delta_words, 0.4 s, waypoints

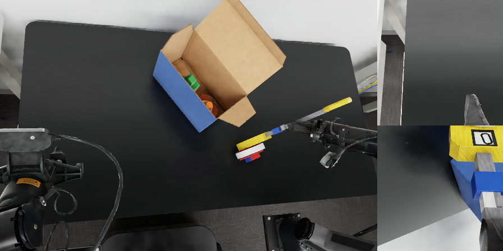R 482 666 192, -62 70 35, -78 -54 -32, 16. L -131 581 81, -4 83 56, 100 0 6, 35. Camera 850, 24 94 25, 97 -25 0

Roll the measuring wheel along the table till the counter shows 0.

R left 40 down 3 near 8 ccw 9 tipright 2 close 16 L right 0 tipaway 0 open 1
